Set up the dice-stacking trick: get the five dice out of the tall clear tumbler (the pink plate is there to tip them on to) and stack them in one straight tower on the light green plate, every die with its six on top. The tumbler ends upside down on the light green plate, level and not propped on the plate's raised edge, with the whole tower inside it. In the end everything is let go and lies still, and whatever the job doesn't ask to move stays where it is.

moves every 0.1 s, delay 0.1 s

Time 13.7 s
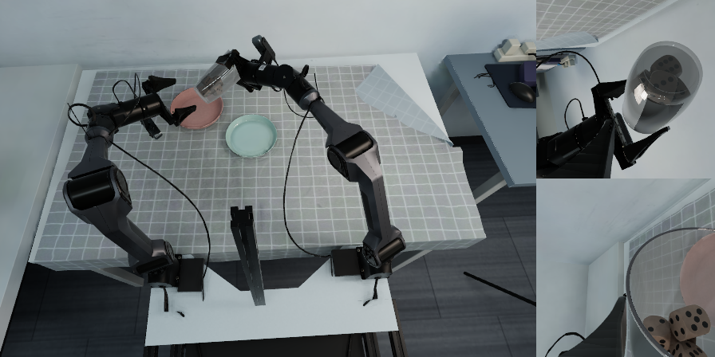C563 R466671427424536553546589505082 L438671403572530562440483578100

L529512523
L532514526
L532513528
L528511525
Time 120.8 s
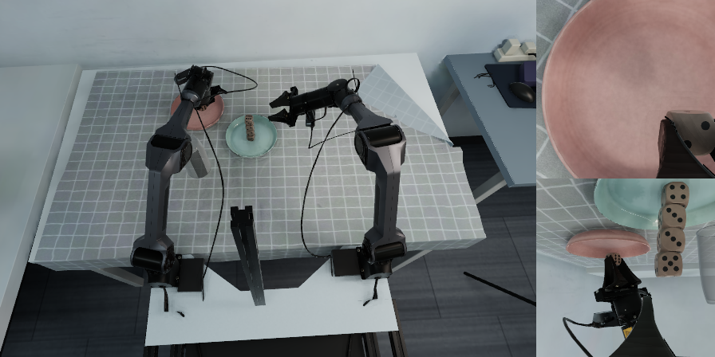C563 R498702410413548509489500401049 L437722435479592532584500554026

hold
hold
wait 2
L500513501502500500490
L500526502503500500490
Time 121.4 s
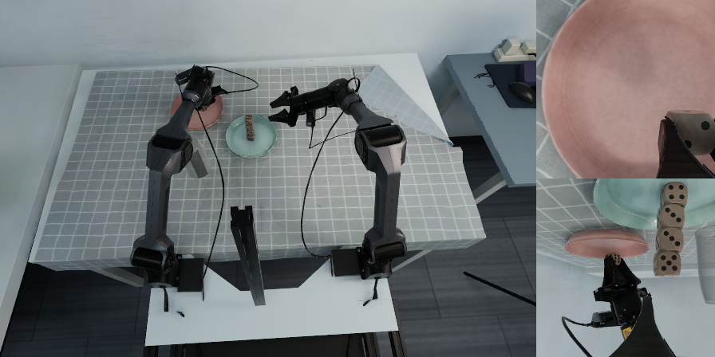C563 R498702410413548509490500401049 L437722435479592532584501554026

L501525502503500500490
L502515503503501500490
L503506503
L502504502
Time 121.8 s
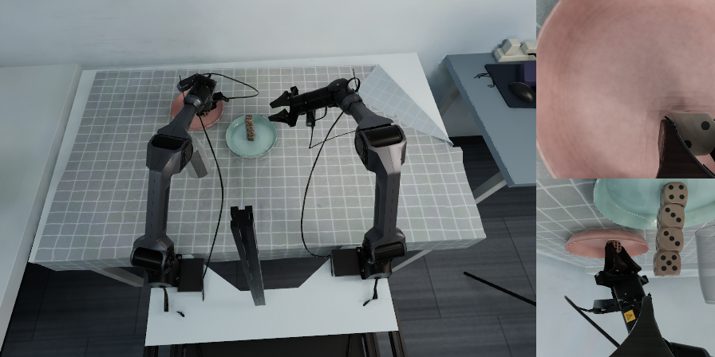C563 R498702410413548509490500401049 L437729435478592533583501555026

L502504501
L501504501
L501503501
L501503501
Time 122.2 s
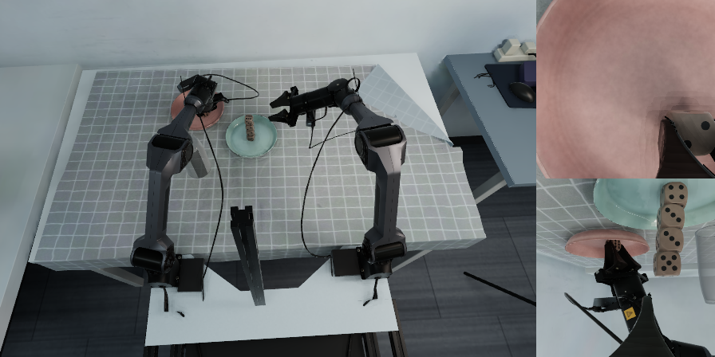C563 R498702410413548509490500401049 L437730435478592534584500555026

L501503501
L501502501
L502502501501501499508
L501502501
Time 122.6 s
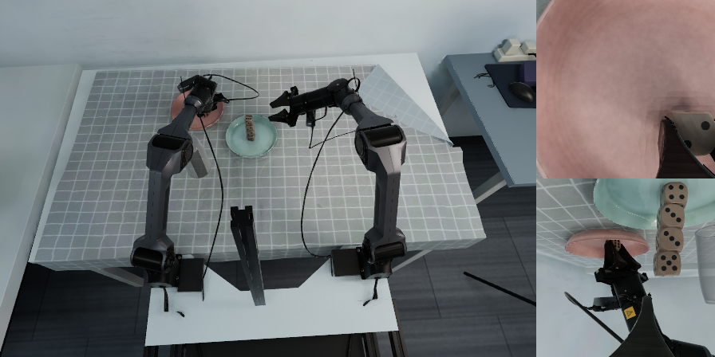C563 R498702410413548509490500401049 L437730435478591534584500555026

L501502501
hold
hold
L500499500500500500524
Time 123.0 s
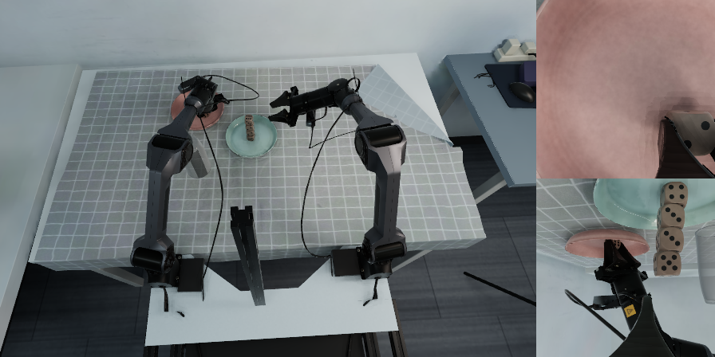C563 R498702410413548509490500401049 L437731435478591534584500554026

L500499500500500500524
L500499500500500500514
hold
hold
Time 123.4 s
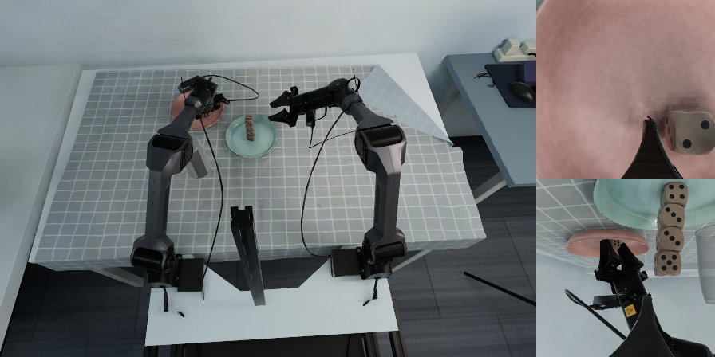C563 R498702410413548509490500401049 L437731435478591535584499554049

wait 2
L502485495
L505471490499501500500
L504472490501509500500
L503481492502517500500
L502492495503523500500
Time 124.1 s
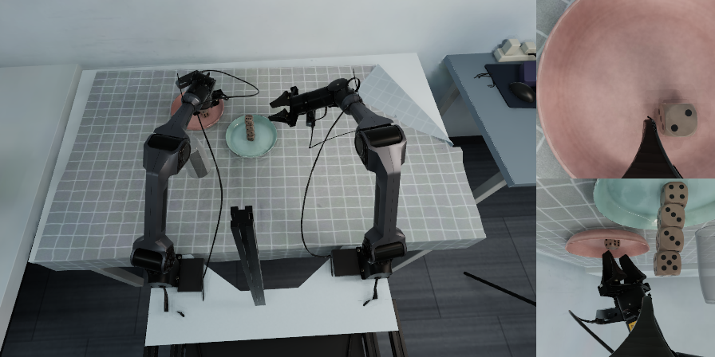C563 R498702410413548509490500401049 L438723433480591537586499550049

L502497499504525500500
L498497501504525499500
L497495502505525499500
L497494502505525499500
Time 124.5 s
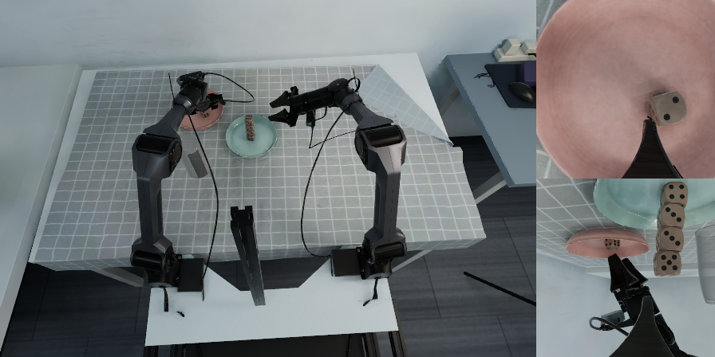C563 R498702410413548509490500401049 L439722432491590544597497524049

L497495501505525499500
L496496501505525499500
L495496501505525499500
L495497501505524499500
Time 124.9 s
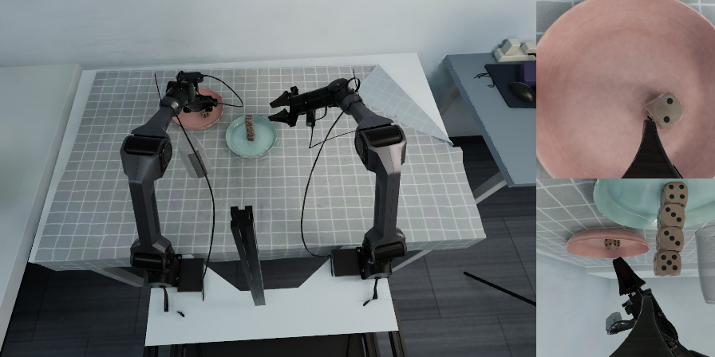C563 R498702410413548509490500401049 L438720431506588548600495496049

L495497501506524500500
L495498501505525500500
L495498501505525499500
L495499500505525499500
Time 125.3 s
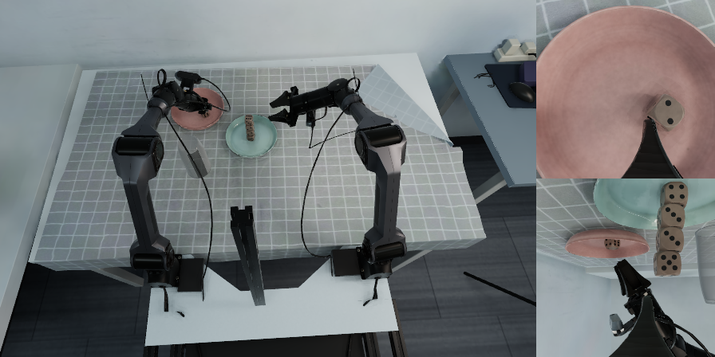C563 R498702410413548509490500401049 L436719431520585549595496469049

L495500499504525499500
L496502499503526499500
L496502499503526498500
L497502499503526498500
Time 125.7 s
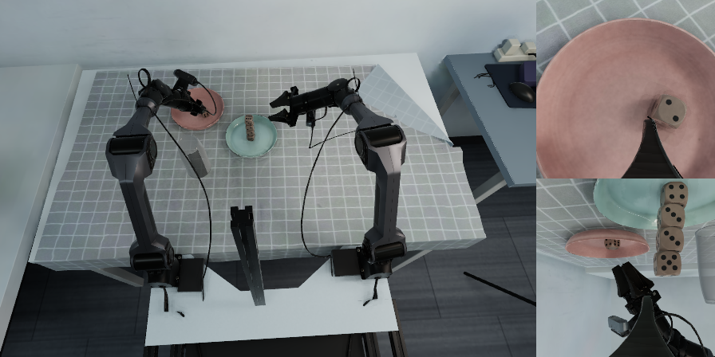C563 R498702410413548509490500401049 L434718431533583546583498444049

L497502498503526498500
L497502498503526498500
L497501497503526498500
L498501497501518498500
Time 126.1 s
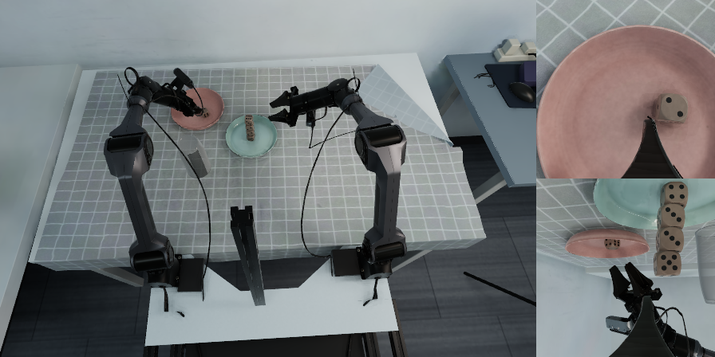C563 R498702410413548509490500401049 L432719432545580539564501423049

L500502497500510498500
L502502498499503498500
L502502499
L502501499
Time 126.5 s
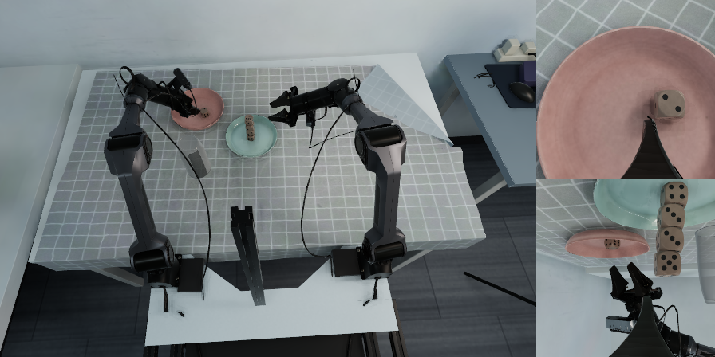C563 R498702410413548509490500401049 L431719431549580534555502416049

L502501499
L501501499
hold
hold
hold
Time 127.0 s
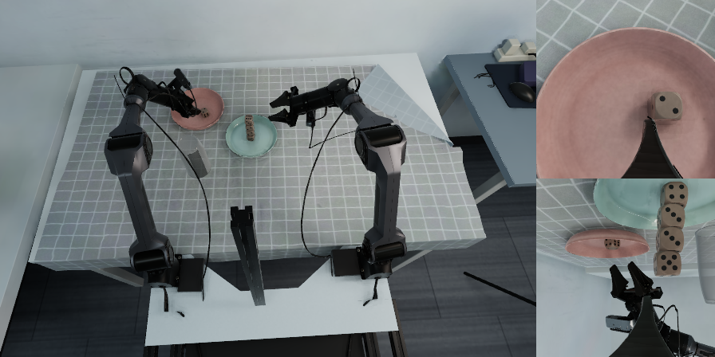C563 R498702410413548509490500401049 L432719431551579533555500416049

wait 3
R496491512503503504500 L504510504
R492482524505505509500 L508520508500501499500
R491478530507507511500 L511525510
R489478534507508513500 L512524510
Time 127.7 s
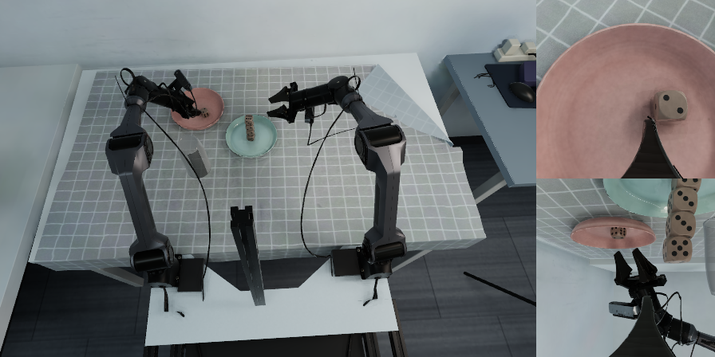C563 R496697414411543512488503401049 L432722431552579532554499416049

R489479536507508514500 L514519510
R489481533506507513500 L513513510
R492489522504505509500 L512511509
R495498512501503504500 L511510509
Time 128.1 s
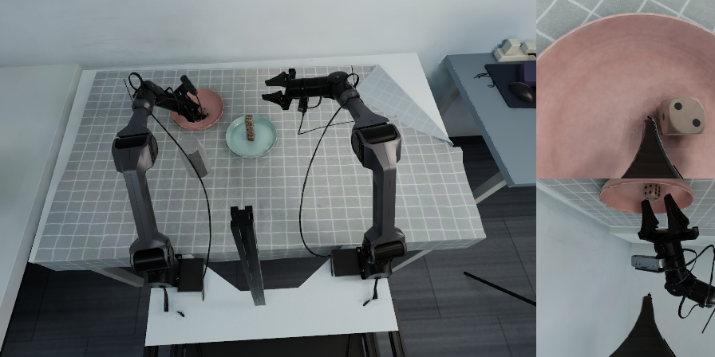C563 R493690424407529522480509402049 L435729433553579531554497416049

R497503505 L508507507
R497505503 L506503506
R497506502 L504500504
R497506502 L503499504
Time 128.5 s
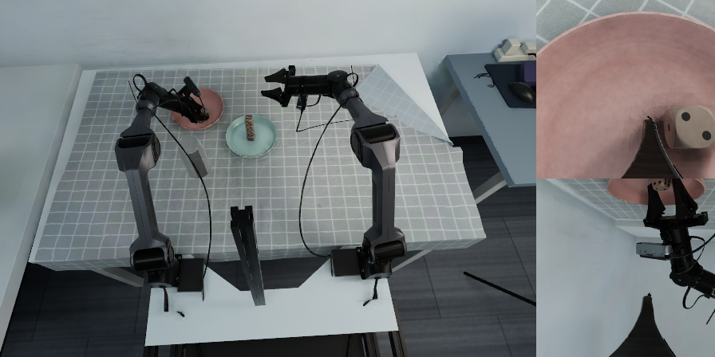C563 R493688426407527524478510403049 L436732434553579531553498416049

R498505502 L503499504
R499503501 L504499504
L503499503501499501460
L502500502500500500460
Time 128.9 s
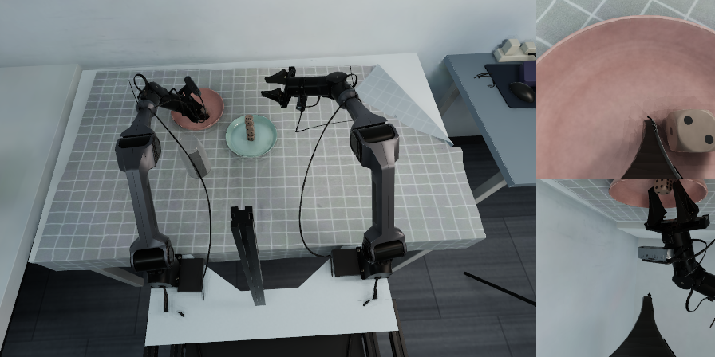C563 R493690426407527524477509403049 L437731435552579532554499416042

L501500501500500500464
L500500500500500500474
L500501498499500500474
L500501498499500500474
